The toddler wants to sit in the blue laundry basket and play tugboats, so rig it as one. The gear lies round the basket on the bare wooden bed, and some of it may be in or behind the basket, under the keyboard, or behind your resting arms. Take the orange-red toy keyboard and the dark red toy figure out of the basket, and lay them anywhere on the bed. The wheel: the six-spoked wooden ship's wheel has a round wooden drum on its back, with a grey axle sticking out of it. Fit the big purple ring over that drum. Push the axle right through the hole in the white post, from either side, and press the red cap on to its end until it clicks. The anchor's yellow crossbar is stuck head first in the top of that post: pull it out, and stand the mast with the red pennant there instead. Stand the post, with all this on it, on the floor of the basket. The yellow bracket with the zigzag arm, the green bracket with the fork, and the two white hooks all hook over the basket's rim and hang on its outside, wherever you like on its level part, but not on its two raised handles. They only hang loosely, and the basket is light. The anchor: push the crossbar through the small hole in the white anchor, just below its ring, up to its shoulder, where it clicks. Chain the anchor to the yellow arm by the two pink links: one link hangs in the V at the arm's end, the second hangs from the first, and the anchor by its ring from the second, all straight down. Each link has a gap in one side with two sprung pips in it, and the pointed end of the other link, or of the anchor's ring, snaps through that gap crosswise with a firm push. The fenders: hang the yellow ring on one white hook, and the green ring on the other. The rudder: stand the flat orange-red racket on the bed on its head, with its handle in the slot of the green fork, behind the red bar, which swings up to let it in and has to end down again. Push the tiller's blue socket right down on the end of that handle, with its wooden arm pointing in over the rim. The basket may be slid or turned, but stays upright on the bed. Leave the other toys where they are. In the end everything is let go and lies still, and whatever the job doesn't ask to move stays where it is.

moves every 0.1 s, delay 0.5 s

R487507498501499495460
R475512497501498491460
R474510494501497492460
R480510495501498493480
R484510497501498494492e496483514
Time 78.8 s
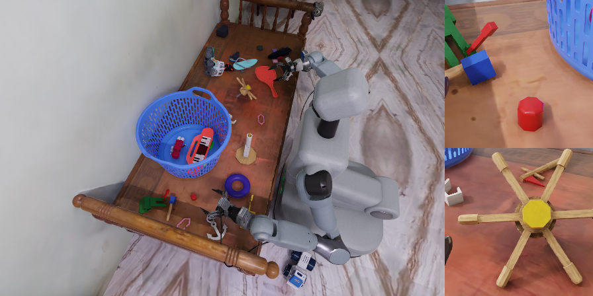C559 R576754540406525478477498597101e691736479 L479759335418527551552499585101e624768282

R485507496501498495500e496483513
R489508497500499495500
R491506497500499496500
R492505498
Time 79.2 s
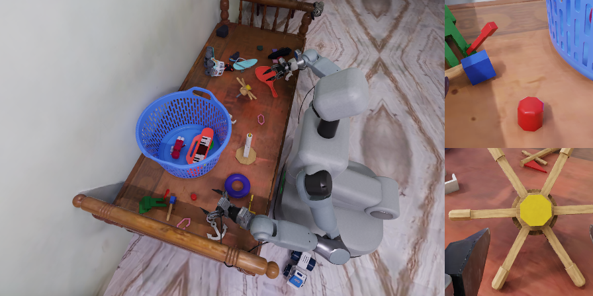C559 R568759539410536477475499597054e689732484 L479759335418527551552499585101e624768282

R493504499500499498500
R493504499500499497500
R493503499
R495504499501500498500
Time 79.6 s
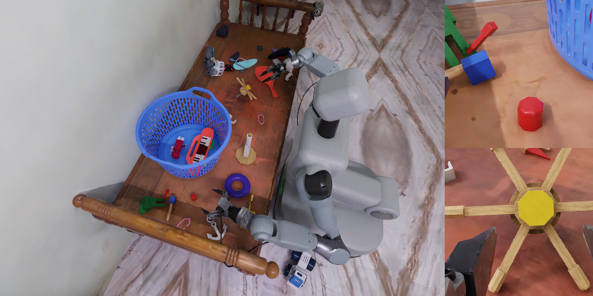C559 R562761538413542476473500596053e687728489 L479759335418527551552499585101e624768282

R497503499
R498501499
hold
hold
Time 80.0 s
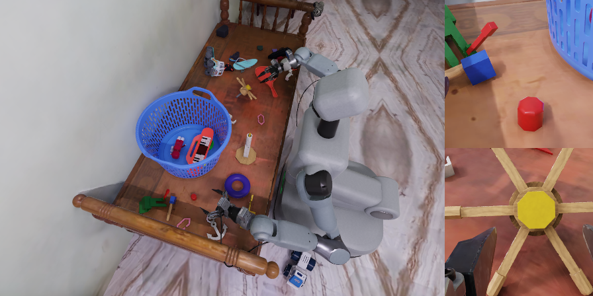C559 R560762538414544475472501596053e686727490 L479759335418527551552499585101e624768282

hold
hold
R491508497
R482516494
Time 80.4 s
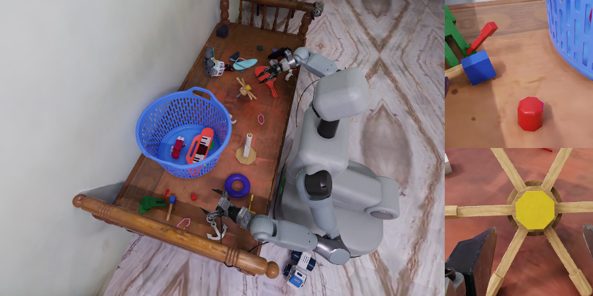C559 R559763538414545475472500596053e685727491 L479759335418527551552499585101e624768282

R478517491
R480514492
R484511494
R491506496
R492504497
R490503498
R490503497
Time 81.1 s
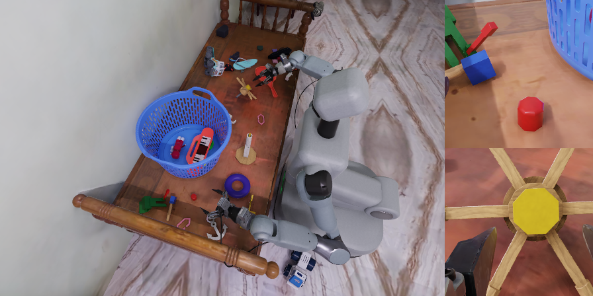C559 R551770535415546475473500596053e682726494 L479759335418527551552499585101e624768282

R492502497
R493502498
R493502498
R493502498
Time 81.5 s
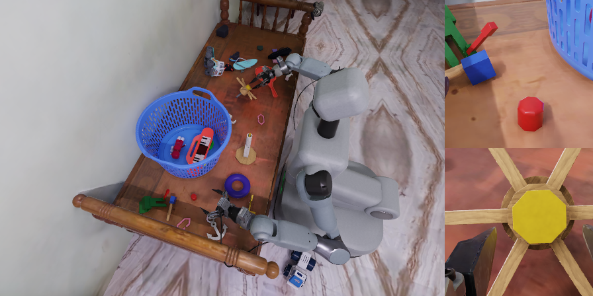C559 R547773534415546475472500596053e681726496 L479759335418527551552499585101e624768282

R494502498
R496500499
R498499500
R499498500500500500460
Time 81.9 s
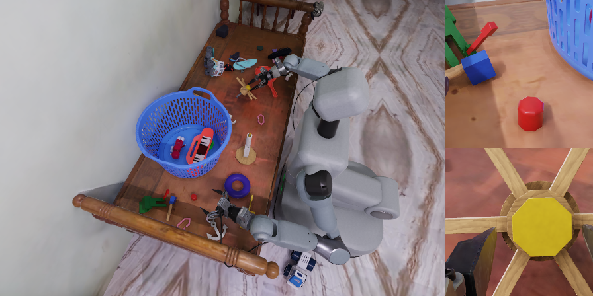C559 R545774533415546475472500596053e679726497 L479759335418527551552499585101e624768282

R500498501500500500460
R500498500500500500460
R500498500500500500467
R500499501500500500467
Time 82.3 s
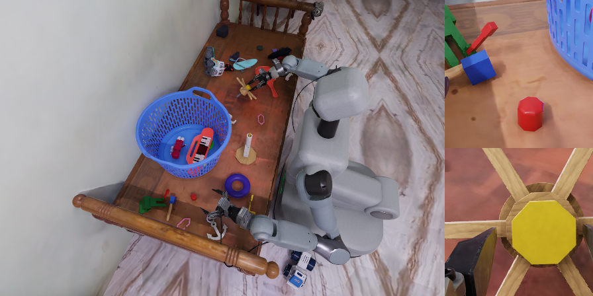C559 R543775533415546475472500596053e679726498 L479759335418527551552499585101e624768282

R500499501500500501467
hold
hold
hold
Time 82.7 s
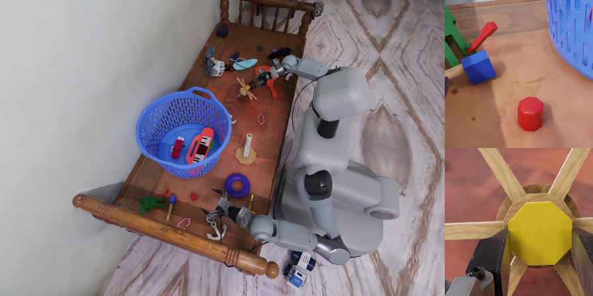C559 R543775533415546475472501596034e678726498 L479759335418527551552499585101e624768282

hold
hold
hold
hold
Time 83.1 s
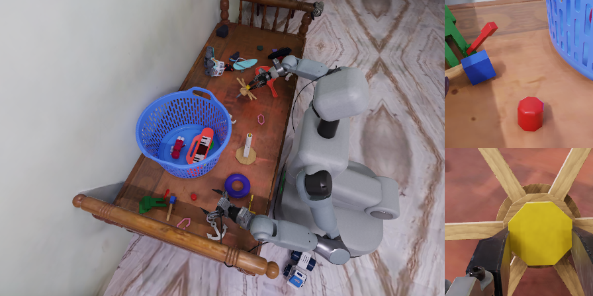C559 R543775533415546475472501596034e679726498 L479759335418527551552499585101e624768281

hold
R499480499 L506485507495504504473
R499461498499499500490 L512470513490509509473
R492451485495496503490 L515461517487511511480e496471468
R487454473490494504490 L515462516487510510495e495468466
R484460464488492505490 L517462517487511510500
R482462461486491506490 L517462517487511511500
R482466459485491506490 L515462516487510512500
R483467459486491505490 L515462517487510511500e484474477
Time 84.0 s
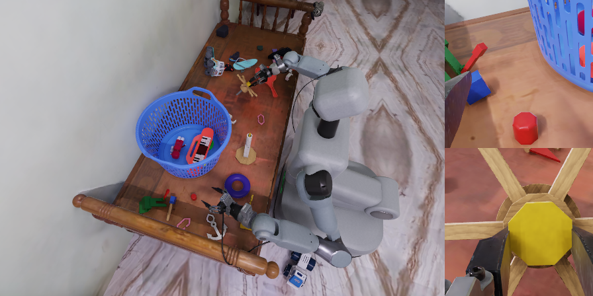C559 R542762531415544472471505595034e678725498 L482749339421525556560513579075e623763276

R483467459486491505490 L515461516487511511500e481471475
R483466458485491506490 L516463516486511511500
R483468458485491505490 L514463517487510511500
R483469458485491505490 L514463520488511512500
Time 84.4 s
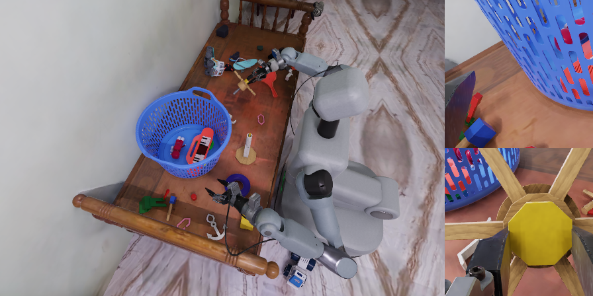C559 R535744513416526452457523587034e674725502 L489731347427525564568539562075e617752264

R483467458486490506490 L514466524490511512500
R484468458486490505490 L513469526491511513500e471475486
R486473463488492504490 L512476526492511511500e476476488
R489479468490493503490 L509485524494509509500
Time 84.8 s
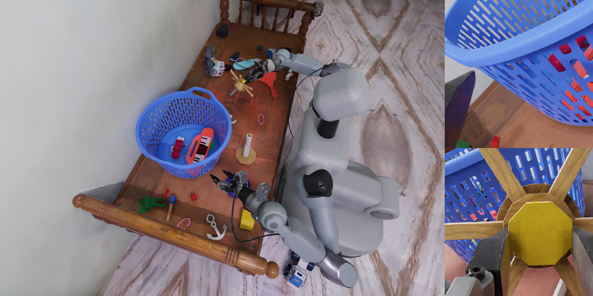C559 R528729497422506438444538574034e668722506 L495716354434527570569560542075e607743256

R490481471490494503490 L507487523496508508500
R494489481495496502490 L504492514497505505500
R494489481495495502490 L504494517498506506500
R491481477491495503490 L505492524498508508500
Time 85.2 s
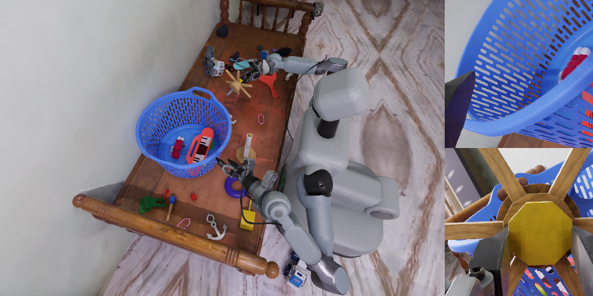C559 R522716482430487430433546558034e662717511 L500705365441526577562575523075e596736252

R489480470491494503490 L507493528497509508500
R495491480495495501490 L504495517498505505500
R499500491 L503497520499505505500
R500502499 L504496530499508508500
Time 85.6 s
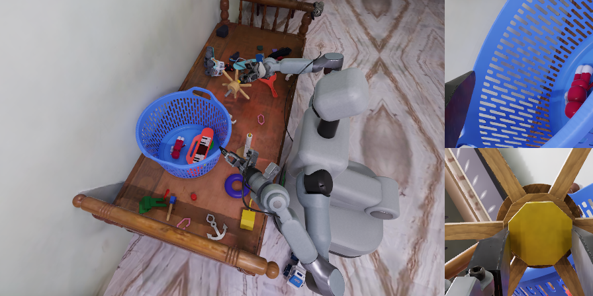C559 R519710475434477428428549550034e656711514 L502702372446524580557580515075e589731249

L507500533498510508500
L505503533499509507500
L504504534500509507500
L505506535499510507500
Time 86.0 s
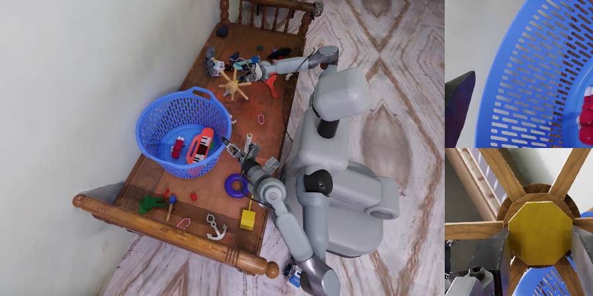C559 R516704467439469427424550542034e649705517 L504699381451521585550586508075e582724248

L502505521499506504500
L501504521500506504500
L502503531501508507500
L503507536500509507500
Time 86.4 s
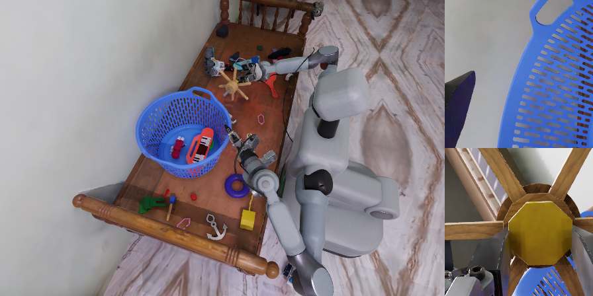C559 R516704467439469427424550542034e649704517 L507698396461516591539592501075e572714249

L501506522499506503500
L501505521499506504500
L502503530500508507500
L503506535500509507500
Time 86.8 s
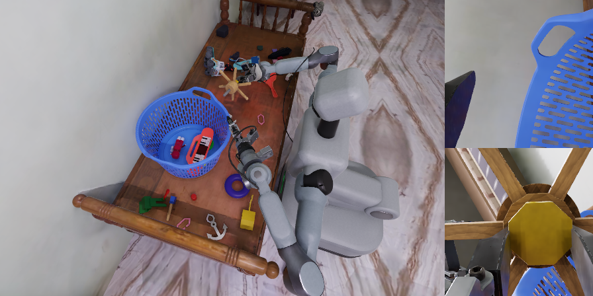C559 R516704467439469427424551542034e649704517 L508699409472512595528596497075e560703252

L500504522500505504500
L500505522500505504500
L502503530501508507500
L502505533500509507500
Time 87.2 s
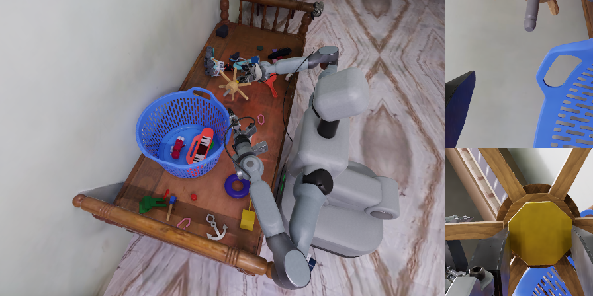C559 R516704467439470427424551542034e649704517 L510700419480510597521598494075e550695257

L498504522500505504500
L499502518500504503500
L501502518500505504500
L500502517500505504500
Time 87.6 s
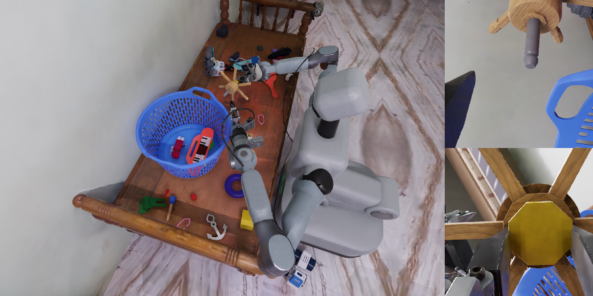C559 R516704467439470427424551542034e649704517 L511700431490508599511599493075e538688266

L499501514500503503500
L499500511501502502500
L500501509501502502500
L500502508500502502500
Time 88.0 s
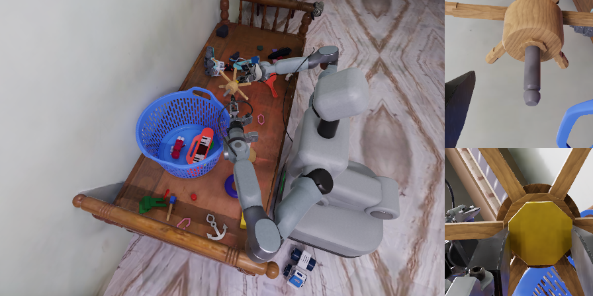C559 R516704467439470427424551542034e649704517 L512702440497508600504600492075e530684275

L500501508
L500500507500502501500
L500500507500502502500
L499500505
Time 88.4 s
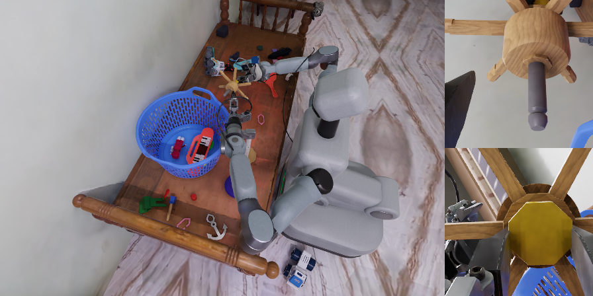C559 R516704467439470427424551542034e649704517 L512702444501507600500600493075e526682280

L500500502
hold
hold
hold
